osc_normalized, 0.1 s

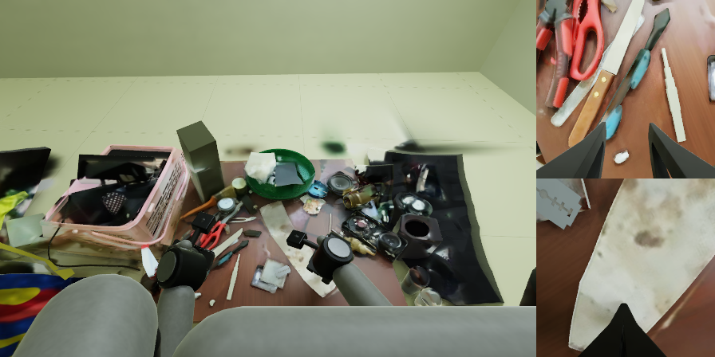R 383 -76 14, 3 14 -99, 85 -53 -4, 0. L 374 223 96, 40 -16 -90, -37 -93 0, 33. Base. Camera 64 58 725, 69 0 -72, 0 -100 0

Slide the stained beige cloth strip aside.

[0.002, 0.001, 0.016, 0.000, 0.000, 0.000, 1.00, 0.000, 0.000, 0.000, 0.000, 0.000, 0.000, 0.23, 0.000, 0.000, 0.000]
